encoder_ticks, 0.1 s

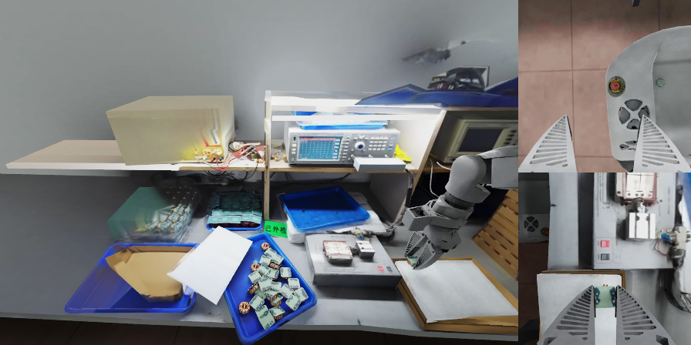R joints 75 -69 -155 -90 22 -8 55, 482 -460 110, 5 5 -100, 100 -2 5, 35. L joints 99 5 -1 -118 0 63 -1, 88 273 -229, 10 5 -99, -7 -100 -6, 119. Base. Camera 47 25 675, 87 0 -49, 0 -100 0
2903,1260,284,1028,2299,1959,2677,35,3172,2109,2041,710,2053,2766,2038,119,0,0,2048

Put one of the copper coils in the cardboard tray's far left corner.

2900,1262,284,1029,2298,1961,2670,29,3172,2109,2041,710,2053,2766,2038,119,0,0,2048
